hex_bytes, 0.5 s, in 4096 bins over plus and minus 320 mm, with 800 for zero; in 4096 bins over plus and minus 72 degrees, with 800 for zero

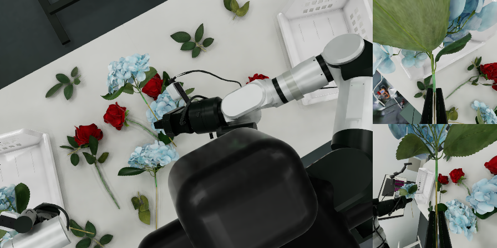R -73 938 152, -87 48 -7, 42 81 41, 3. L -386 969 -114, -32 95 7, 24 1 97, 3. Camera 1175, 0 99 16, 100 0 0

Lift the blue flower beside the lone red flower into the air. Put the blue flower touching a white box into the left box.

800800800800800800FFF96778C9BF8CE7EC59BFFF
